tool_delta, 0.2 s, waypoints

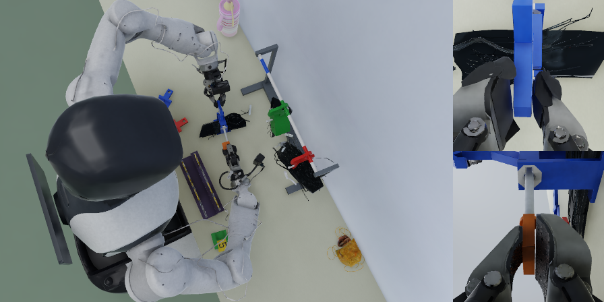R 17 1260 351, -26 1 97, 0 100 -1, 8. L -24 1200 512, 24 64 -73, -96 3 -29, 11. Camera 1330, 1 97 25, 100 -1 0

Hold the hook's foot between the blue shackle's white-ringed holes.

R500499514500500500492 L500500500500500500489
